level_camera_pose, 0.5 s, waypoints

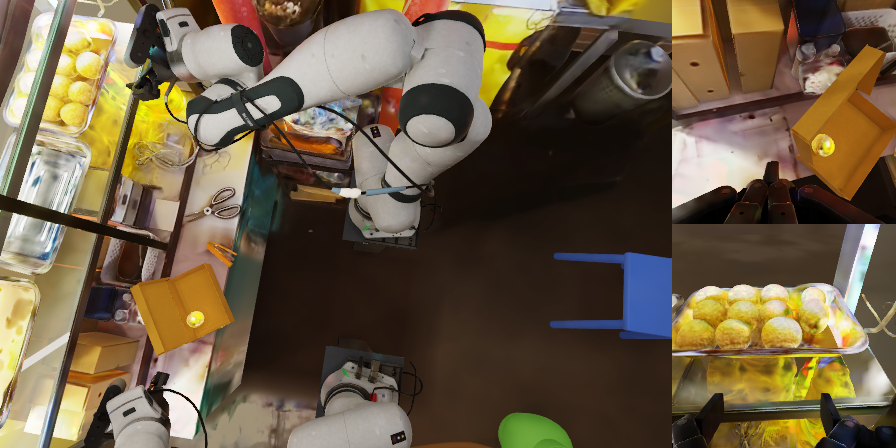R -445 779 482, -84 51 19, 22 -1 98, 82. L -421 940 -216, -34 91 24, 38 -10 92, 0. Camera 1168, 0 99 17, 100 0 0
R389695370416551519522499598082 L395735196466591524538490592000

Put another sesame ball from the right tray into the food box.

R368694378413544521523500597082 L395735196466591525538490592000
